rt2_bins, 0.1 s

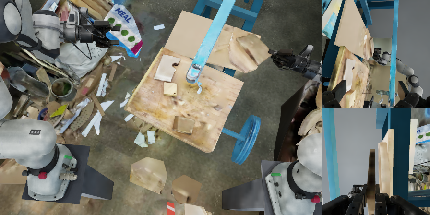R 612 -455 0, 38 93 -3, -1 -3 -100, 16. L 529 260 159, 13 -98 -17, 4 -16 99, 88. Camera -157 29 1057, 38 3 -92, 8 -100 1

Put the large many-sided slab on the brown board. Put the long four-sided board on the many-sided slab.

0 128 128 128 128 128 128 254 128 128 128 128 128 128 1
